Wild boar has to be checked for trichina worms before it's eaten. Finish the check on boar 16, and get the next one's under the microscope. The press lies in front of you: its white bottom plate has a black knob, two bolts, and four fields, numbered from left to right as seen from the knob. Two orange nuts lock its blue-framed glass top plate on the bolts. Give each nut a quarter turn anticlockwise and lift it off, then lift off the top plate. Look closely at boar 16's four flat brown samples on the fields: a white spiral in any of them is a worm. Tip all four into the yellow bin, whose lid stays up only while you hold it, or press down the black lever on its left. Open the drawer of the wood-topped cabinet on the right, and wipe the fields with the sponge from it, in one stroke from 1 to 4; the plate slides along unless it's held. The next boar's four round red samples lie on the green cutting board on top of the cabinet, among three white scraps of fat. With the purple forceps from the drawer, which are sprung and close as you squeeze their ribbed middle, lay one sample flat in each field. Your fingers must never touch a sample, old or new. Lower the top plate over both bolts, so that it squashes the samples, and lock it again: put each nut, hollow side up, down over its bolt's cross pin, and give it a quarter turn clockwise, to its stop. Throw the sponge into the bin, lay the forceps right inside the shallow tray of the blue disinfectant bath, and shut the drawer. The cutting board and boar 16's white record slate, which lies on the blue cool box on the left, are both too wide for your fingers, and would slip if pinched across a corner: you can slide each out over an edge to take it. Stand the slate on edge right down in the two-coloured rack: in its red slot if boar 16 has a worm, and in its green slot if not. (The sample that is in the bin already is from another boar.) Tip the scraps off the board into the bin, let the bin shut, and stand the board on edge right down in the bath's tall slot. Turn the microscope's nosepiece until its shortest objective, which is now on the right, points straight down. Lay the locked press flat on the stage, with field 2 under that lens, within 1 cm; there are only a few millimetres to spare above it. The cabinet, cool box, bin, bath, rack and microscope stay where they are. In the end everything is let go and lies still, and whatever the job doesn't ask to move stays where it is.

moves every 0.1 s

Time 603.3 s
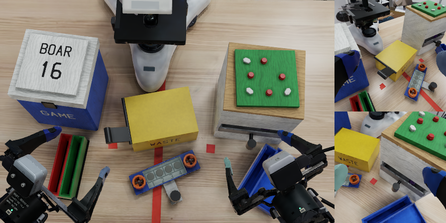C572 R535679292460539583587487547100e557643197 L465666289564517575576497435100e423641199

R492511501493499497460
R485523501487499493460
R479525503485498492460
R478523504485497493474
R478523504486498493486
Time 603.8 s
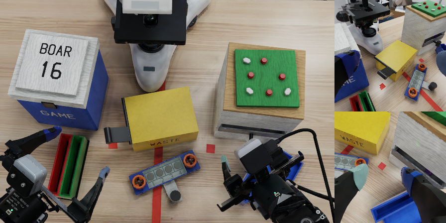C572 R528691293464563569584490553043e556648204 L465666289564517575576497435100e423641199

R478524504486498492500
R478525503485498492500
R479526504485498493500
R478526504484498493500
R479526504484498492500
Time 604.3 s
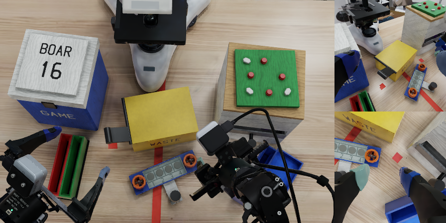C572 R518704294472584547581494559041e550657217 L465666289564517575576497435100e423641199

R486514504492499496500
R488513503493500496500
R489517501490500494500
R485515502491499496500
R491509502495499497500
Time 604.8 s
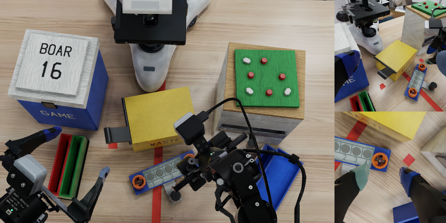C572 R513711295478592533579497561041e544661226 L465666289564517575576497435100e423641199

R495510500495499497500
R496510500494500497500
R496510500495500498500
R496508501496500498500
R497509500496499498500
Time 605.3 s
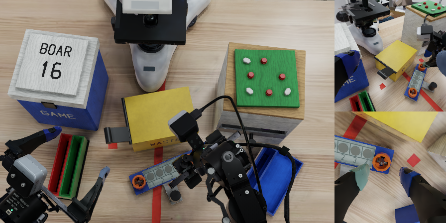C572 R511715295481595526579499561041e541662231 L465666289564517575576497435100e423641199

R496508500496499498500
R496508500495499498500
R496505500497500498500
R497502500
R498501499
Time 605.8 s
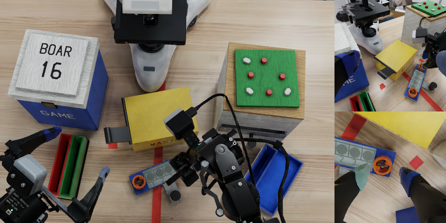C572 R511717295483596521579500562041e539662234 L465666289564517575576497435100e423641199

R498501499
R498501499
hold
hold
hold
R499504500
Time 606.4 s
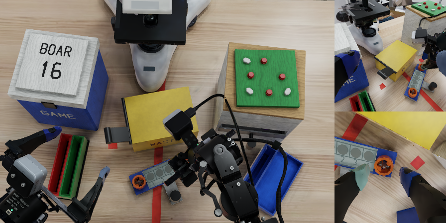C572 R510718295484596521579500562041e539662234 L465666289564517575576497435100e423641199

R499507500
R499508500
R499507501
R499506501
R499506501
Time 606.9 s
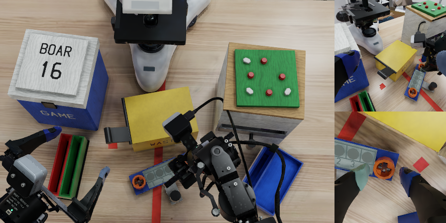C572 R510721294484597520579500562041e539662234 L465666289564517575576497435100e423641199

R500507500
R500506500
R500503500500500500460e505499503
R499501501500500500460e505499503
R499499501501499501472
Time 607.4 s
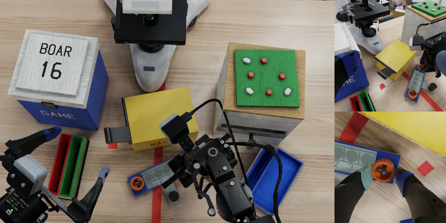C572 R509723294483597520579500562029e539662235 L465666289564517575576497435100e423641199

R502500501501500500472
R502500501500500500472
hold
hold
hold
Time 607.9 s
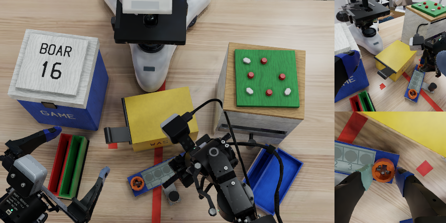C572 R509723294483596520579501562029e539662234 L465666289564517575576497435100e423641199

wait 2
R500500497500504500490
R500500493500508500490
R498501486500514500490
R498501482500517500490
R497501479499518501490
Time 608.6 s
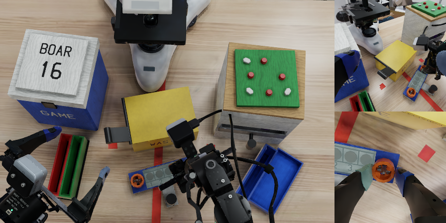C572 R511723291490596525589498545029e538663229 L465666289564517575576497435100e423641199

R496501478498518502490
R495502478498518502490
R494502478498518501490e497498483
R494501478499518501490e498498485
R494501479499515502490
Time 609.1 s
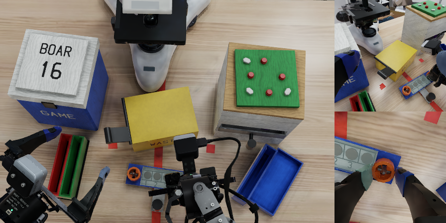C572 R509723282497596527599499515029e535662221 L465666289564517575576497435100e423641199

R496501485499510501490
R496501487498509501490
R496501488499510501490
R497502487499510501490
R497501488498508501490e497498493
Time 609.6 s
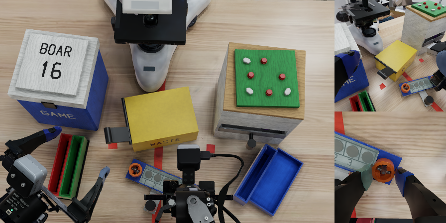C572 R509723278501596528600500499029e532661216 L465666289564517575576497435100e423641199

R498501489498508501490e497498493
R498501489499508500490
R498501489499507500490
R497501492498496501490
R497501495499486501490
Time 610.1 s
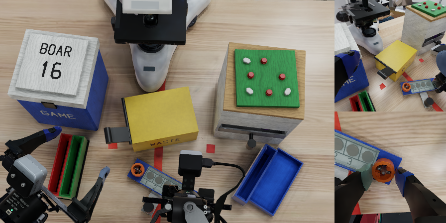C572 R508723275502596527600500494029e532661214 L465666289564517575576497435100e423641199

R497501497499481501490
R498501497499480500490
R498500497499480500490
R498500497499480500490
R498501497499481500490
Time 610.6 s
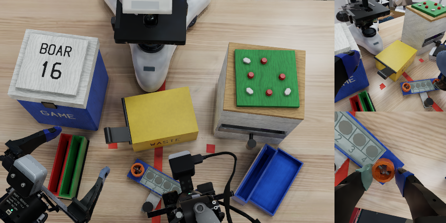C572 R508723275493596526596500528029e539661216 L465666289564517575576497435100e423641199

R498501497499481500490
R498501498499480501490
R498500498499480501490
R498500498499480500490
R498500497499480500490
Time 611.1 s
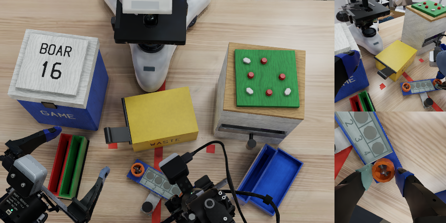C572 R508723275484596521581500559029e546660220 L465666289564517575576497435100e423641199

R498500498500481500490
R499500499500481500490
R498500499500481500490
R499500500500481500490
R499500500500481501490
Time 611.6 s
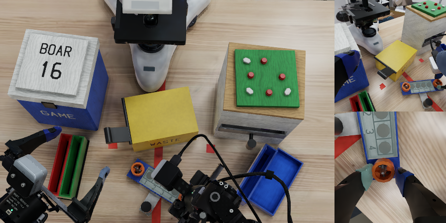C572 R507723274478596515557500582029e551659225 L465666289564517575576497435100e423641199

R499501500500480500490
R499501499500480500490
R499500499499481500490
R500500499499481500490
R499500499500481500490
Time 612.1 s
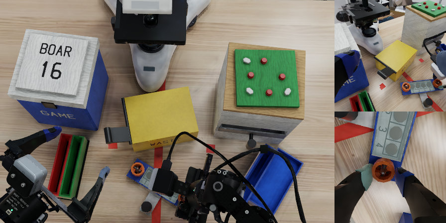C572 R507723274474596506526501597029e555657232 L465666289564517575576497435100e423641199

R499501499500481500490e511492522
R499501499500481500490e512490525
R501500500500488500490
R500501498499495500490
R499501497
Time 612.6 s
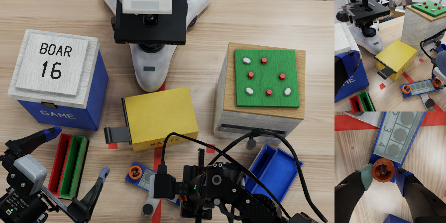C572 R507723275473596502507500600029e558654238 L465666289564517575576497435100e423641199

R499501497
R499501497
R499501497
R499501497
R499501497
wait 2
R500500500500507500490
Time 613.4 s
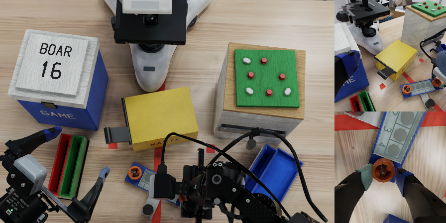C572 R507723275473596502507500600029e558654238 L465666289564517575576497435100e423641199

R500500500500515500490
R500500500500511500490
R502500501500504499490e502498501
R501499502e503498503
R500499502
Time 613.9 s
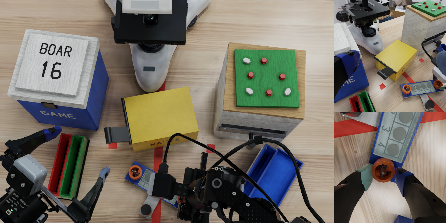C572 R507723274473596503517502599029e558655237 L465666289564517575576497435100e423641199

R501499503
R501499503
R501499503
R501499502
R501500502
R501500502
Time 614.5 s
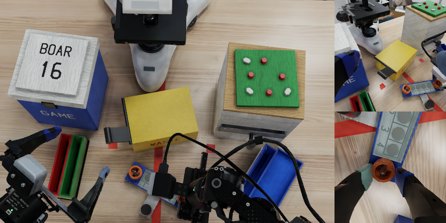C572 R507723274474596503518501598029e558655237 L465666289564517575576497435100e423641199

hold
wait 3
R500496500 L504509500498505505460
R500493500 L507518500496510511460
R501488499 L509522500496513514460
R500483500 L509523500496514514473e478499525
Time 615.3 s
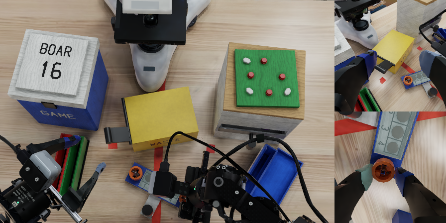C572 R508720274475597503518502598029e560654237 L468672288571529565567504425051e419642204

R504486498500507501490e511493499 L509523500495513513485e477498527
R508492495500515501490e512493493 L508524501495513514495
R512497492500517499490 L508523501496513513500
R509499488499517500490 L508522501496513513500
R515505486499517501490 L507523500496513514500e489502529
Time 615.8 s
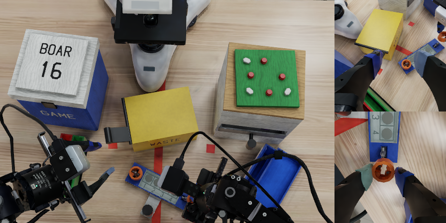C572 R512717272476597511543500590029e564651233 L472684288574550545546511412042e413644217

R521511483499518501490 L507522501496513514500e489501532
R520520483499518500490 L507523501496513514500
R513524486499517500490 L508522502496513514500
R507522491499510500490 L507522502496513514500
R501516495499504500490 L508521502496513513500e502506532
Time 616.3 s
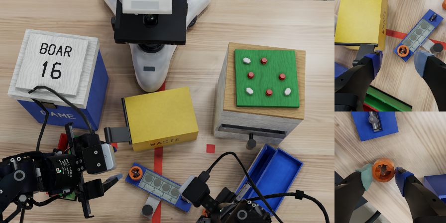C572 R520726267480597516564501577029e565650225 L476695288566571524521513403042e413648230

R498508499 L508522502496512513500e502504534
R497503499 L508522501496513513500
R497501499 L507523502496513514500
R497501498 L510522501496513513500
R497501498 L508521502496512513500e513503532
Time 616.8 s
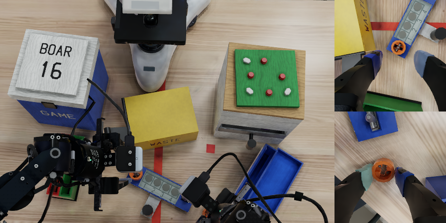C572 R520727266480597516565501576029e565650225 L480706288551586505496508400042e418651244

R497501499 L506518502496510511500e509498532
R497500499 L503513503498508509500
R498500499 L502512502498506507500
L502511500498505505500
L500509501499504505500
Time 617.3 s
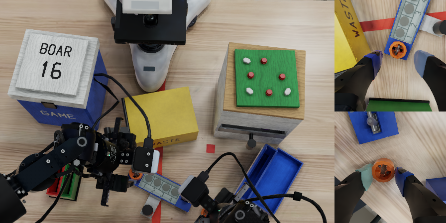C572 R519727267480597516565501576029e564650225 L481713288540592496484503401042e423651254

L500508501499504504500
L501508501499504504500e503494516
L501508501499503504500e503493516
L501507502499503503500
L501504501
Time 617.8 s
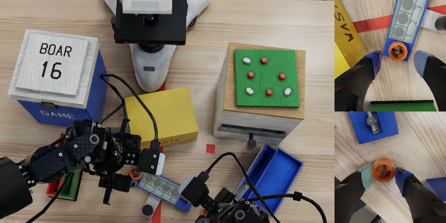C572 R519727267480597516565501576029e564650225 L482716288534594492479500402042e425649260

hold
hold
hold
R500500500500499500514
R500500500500499500512
R500500500500500500510
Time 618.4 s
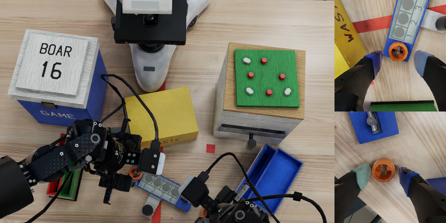C572 R519727267480597516565501576039e565650225 L482717288533594492478499402042e425649260

hold
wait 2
R500491501
R500482501
R497475511503496504518
R499473522505492507518
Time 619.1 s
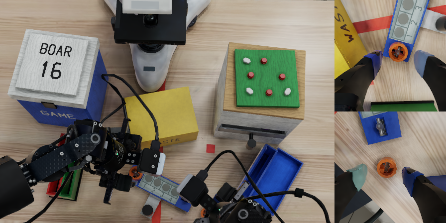C572 R518721267476596515562503579051e566649225 L482717288534594492478499402042e425649260

R499474525506490507510 L499500500501500506495e502497507
R499477525507492506500 L499500500502500510495e505498509
R498482519505493505500 L500499501503501510500
R500489512503496503500 L502498500502500505500
R500491510502497502500 L501499500501500505500
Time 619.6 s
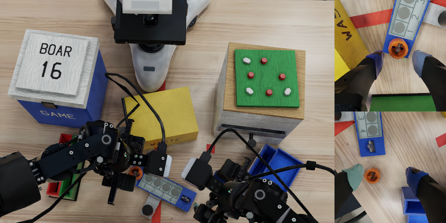C572 R517713275465592519552502586057e570645229 L481717288521598494479499402038e427649263

R500491509502497502500 L500499500501500506500
R501490512503497502500 L502499500501500505500
R501491510503497502500 L500499500501500504500
R501492508502498502500 L500499500501500503500
R500492508502498502500 L500499500501500504500
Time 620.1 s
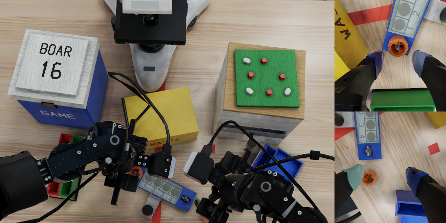C572 R516710279461590519548502588057e571644230 L480717288513599496479498402038e429649264

R500492508502497502500 L501499499501500504500
R500493508502498502500 L502499499501500503500
R502495506
R502497504
R502498502
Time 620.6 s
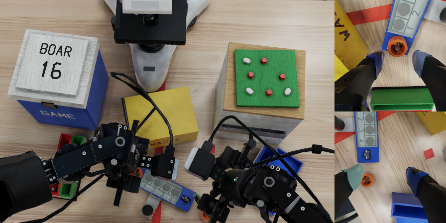C572 R516708280458589520546502589057e571644231 L481717288509600497479499402038e431650264

R502499502
R502499502
R502499502
R501499502
R501499502
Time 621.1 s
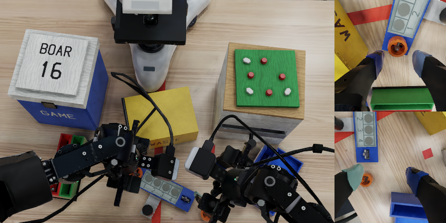C572 R516708281459589520546501589057e571644231 L481717288509600497479499402038e431650264

hold
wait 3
L500502500
L501505500
L501507500
L501509499
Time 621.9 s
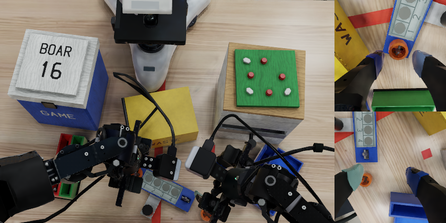C572 R516707281459589520546501589057e571644231 L482718288510599497478499402038e432650264

L499509499
L499509498e504506493
L499509497e504507493
L500508497
L500505498499500500463
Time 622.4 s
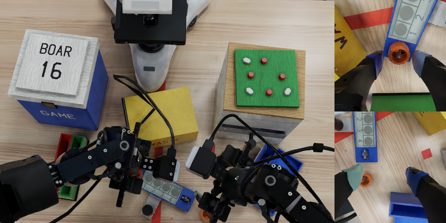C572 R516707281459589520546501589057e571644231 L481721288509600498478500402033e433652263

L500503498499500500463
L500502498499500500474
L500502498499500500474
L500502498499500500474
L500502498
L500502498
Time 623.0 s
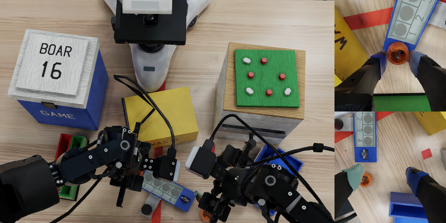C572 R516707281459589520546501589057e571644231 L481721288509600497478499402028e433652263

L500502498
L500501498
hold
hold
L500501500500492500490
L500500500500484500490
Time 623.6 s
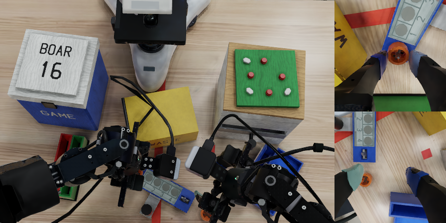C572 R516707281459589520546501589057e571644231 L481721288510600497486499401028e433653262

L500500500500480500490
L500500500500480500490
L500499501501480500490
L500500500501480500490
L500500500500479500490e504508489
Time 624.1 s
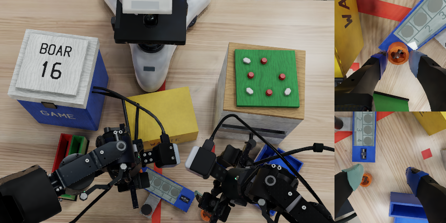C572 R516707281459589520546501589057e571644231 L481721288510599501521499402028e434655258

L500500500500479500490
L500500500500480500490
L500500501500480500490
L500499501500480500490
L500499500500480500490
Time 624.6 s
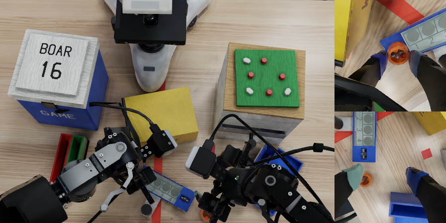C572 R516707281459589520546501589057e571644231 L481721289509599505555499416028e436658254

L500500500500480500490
L500500500500480500490
L500499500500480500490
L500499500500480500490
L500499500500480500490
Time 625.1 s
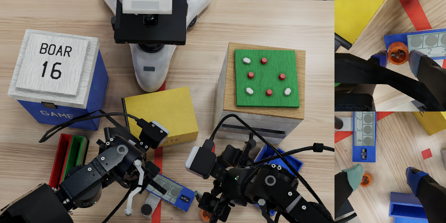C572 R516707281459589520546501589057e571644231 L481721289507599508581499441028e438660250

L500499500500480500490
L500500500500480500490
L499500500500480500490
L499500500499480499490
L500499500499480499490
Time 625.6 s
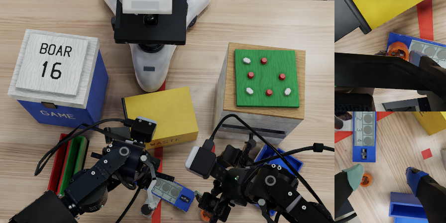C572 R516707281459589520546501589057e571644231 L481721289504599510596499472028e441662247

L500500500500488500490
L500500499500496500490e506502495
Le504502496
hold
hold
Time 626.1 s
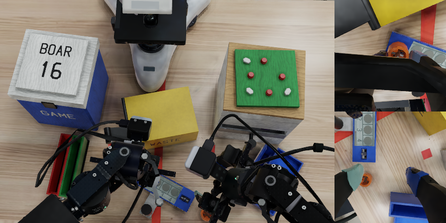C572 R516707281459589520546501589057e571644231 L481721289503599510598499480028e443663245

hold
L499496500
L500493501
L500487500
L501481502e503501496
L496484500501507499490e497501492
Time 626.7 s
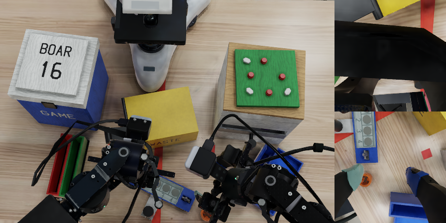C572 R516707281459589520546501589057e571644231 L481717288502600509598500478028e442662245

L491490496501514499490
L488494492501518499490
L485496492501518500490
R487507497 L482501489501516500490
R474513495500502500500 L478506486501515500490
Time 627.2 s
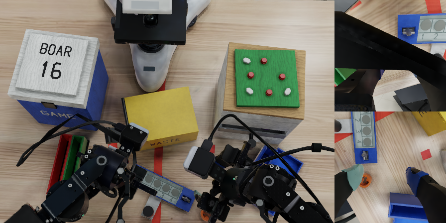C572 R514708281459589521546500589057e570645231 L474716283506599509587499451028e434661241

R466514493 L478508485500512500490
R471513494499502501500 L486508490501510500490
R478512495 L492508495501508500490
R481510496 L494508496501507500490
R485508497500501499500 L494507498500506500490e491495503
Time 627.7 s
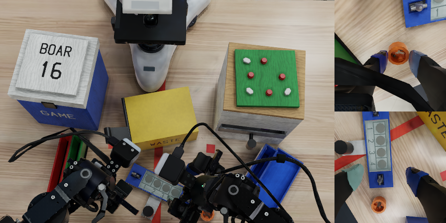C572 R503714279459589522548501588057e562652232 L468721279508599508578498438028e427658237

R488506498 L494507498500505500490e492496504
R489505498 L495505501501504501490
R491505498 L496502503502503501490
R493503498500501500500 L497501503
R495502499 L497503504
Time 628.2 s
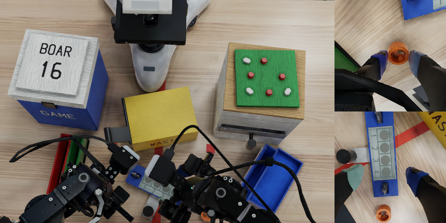C572 R499715279459589522549500587057e559654232 L467723277509599507575498434028e426657238

R497501499 L498506503
R498501498 L499507503
R498501498 L499503503
R498501498 L499501503
R498500499 L499501503
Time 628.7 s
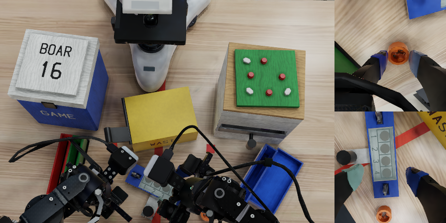C572 R499716279460589523549500587057e559655232 L466725277508599507575499434028e426657238

L499501504
L499501504
L499501503
L499501503
L499501504
L499501504
L499501504
L499501504
L499501503
L499501503
L499501504501500500514
L499501504501500500510
L499501503501500500507
L501499503
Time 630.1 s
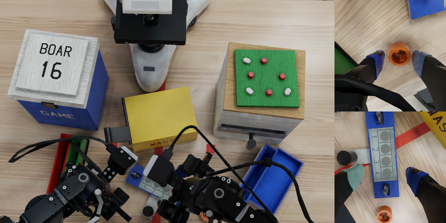C572 R499716279460589523549500587057e559655232 L466725277508599507575499434037e426657238

L500499503
hold
L500490500
L501481498500500500500
L503473502506499495500
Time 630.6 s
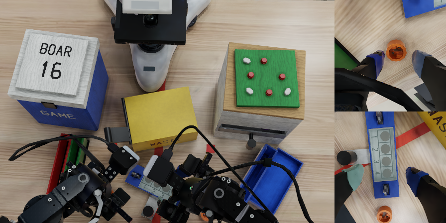C572 R499716279460589523549500587057e558655232 L467721278509599509574499433037e424656237

L501472507511499491500
R494508501500498500500 L500477508513499489500
R487516501500496500500 L501481509514499489500
R490512501499497501500 L500483509514499489464
R497505500 L500484509513499489464
